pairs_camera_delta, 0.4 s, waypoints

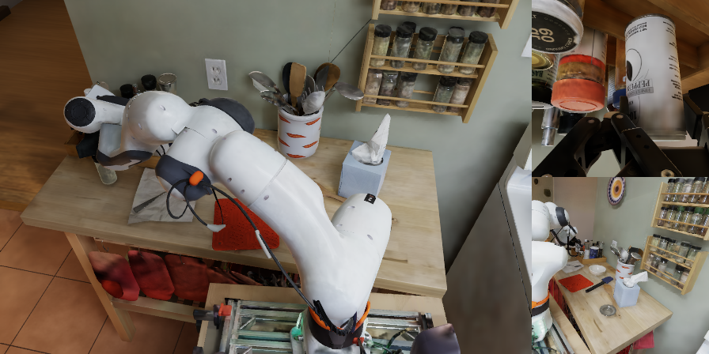R -522 -171 1331, -25 -6 97, -94 25 -23, 50. Camera 964, 0 -70 -71

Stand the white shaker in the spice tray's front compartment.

position x=-2 y=+4 z=+4 rotation rx=+0.1 ry=-0.3 rz=+0.1 grip=-40
